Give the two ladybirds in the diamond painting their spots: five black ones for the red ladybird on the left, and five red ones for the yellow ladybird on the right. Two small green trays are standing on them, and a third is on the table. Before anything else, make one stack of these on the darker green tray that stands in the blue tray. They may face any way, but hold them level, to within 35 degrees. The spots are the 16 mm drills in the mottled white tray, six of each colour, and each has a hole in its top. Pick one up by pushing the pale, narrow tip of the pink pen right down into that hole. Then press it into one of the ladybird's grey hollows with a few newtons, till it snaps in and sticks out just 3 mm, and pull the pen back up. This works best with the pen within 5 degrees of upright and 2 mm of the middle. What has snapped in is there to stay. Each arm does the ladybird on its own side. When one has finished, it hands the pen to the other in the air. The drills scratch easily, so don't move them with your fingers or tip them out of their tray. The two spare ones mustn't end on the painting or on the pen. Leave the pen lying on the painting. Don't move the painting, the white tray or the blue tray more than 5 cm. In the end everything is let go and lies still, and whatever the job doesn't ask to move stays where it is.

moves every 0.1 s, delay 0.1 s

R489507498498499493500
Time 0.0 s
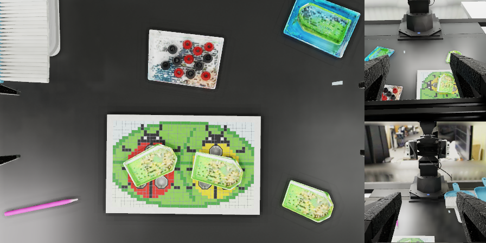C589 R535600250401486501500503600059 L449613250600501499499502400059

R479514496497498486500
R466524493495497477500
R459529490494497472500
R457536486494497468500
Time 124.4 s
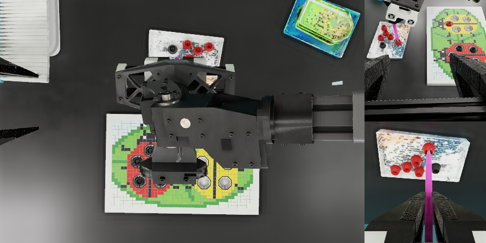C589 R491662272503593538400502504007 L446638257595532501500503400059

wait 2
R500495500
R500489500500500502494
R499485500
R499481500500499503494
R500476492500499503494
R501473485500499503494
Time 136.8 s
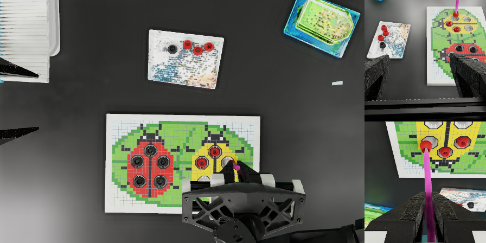C589 R511658234502592539400500504007 L446638257595532501500503400059

hold
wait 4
R498499501503499501494
R497500501506500502494
R497500501505500501494
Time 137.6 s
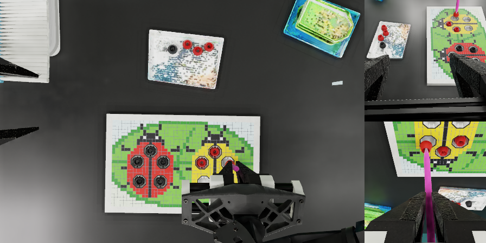C589 R511658234500591542400499503007 L446638257595532501500503400059

hold
hold
hold
hold
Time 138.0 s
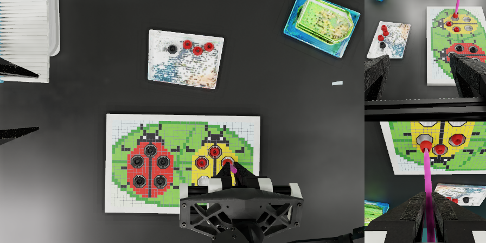C589 R510658234500590544400498503007 L446638257595532501500503400059

R501501501
R501502501
R501503501
R501505501500500499494
R501507501500500498494
R502509501
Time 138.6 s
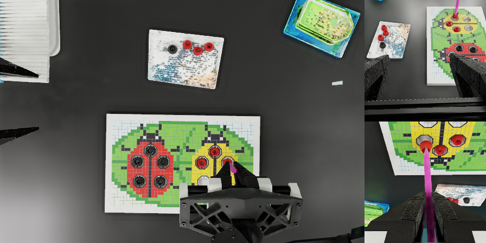C589 R510659234500590544400499503007 L446638257595532501500503400059

R501509502501501498494
R501508501
R501508502
R501508501500500498494
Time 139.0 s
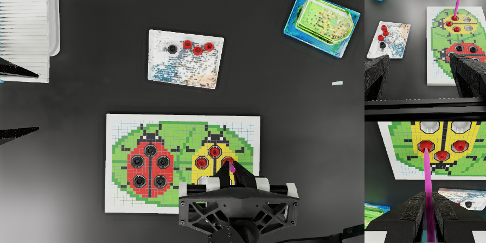C589 R510662234502590544400500504007 L446638257595532501500503400059

R501506501
R501505502
R501505502
R501505502
R502504502
R502504501
R501505502
R501504501
R502504500
R502504500
R502504500
R502504500
R502504501
R501504501
R502504501
R501498500500500500494
R500492500499500502494
R500487500499500503494
R501483501498500503494
R500478507499500503494
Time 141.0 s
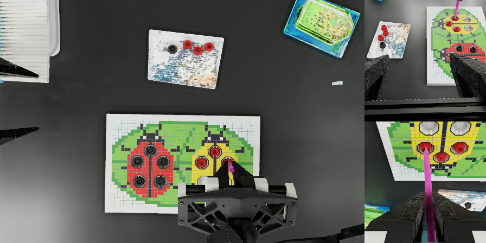C589 R510661234501590544400500503007 L446638257595532501500503400059

R500476513
R498482532
R495486548
R494491564
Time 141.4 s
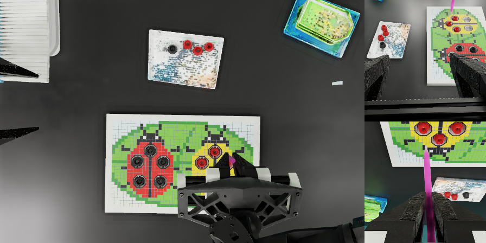C589 R509656242500590544400499502007 L446638257595532501500503400059

R493493572
R494494574
R494494572
R495495562501500501494
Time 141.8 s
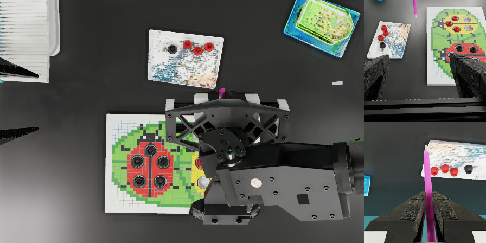C589 R506656267501590543400500503007 L446638257595532501500503400059

R495496554
R495501534
R495507519
R497505507
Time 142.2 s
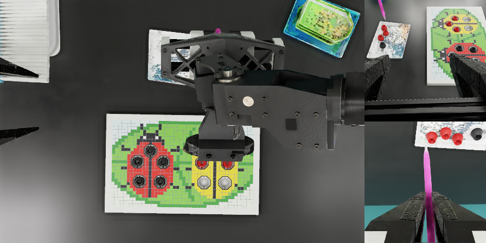C589 R505657282501590544400499504007 L446638257595532501500503400059

R499501502
hold
R500498501
R500498501
R501499501
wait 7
R499500500
R498501500
R498503499
R498505499
R498507500
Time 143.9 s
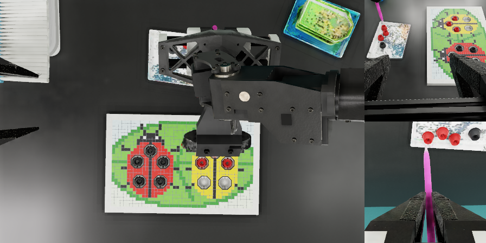C589 R504658282500590544400498503007 L446638257595532501500503400059

R499510500
R500512500500500498494
R500513500
R500512500
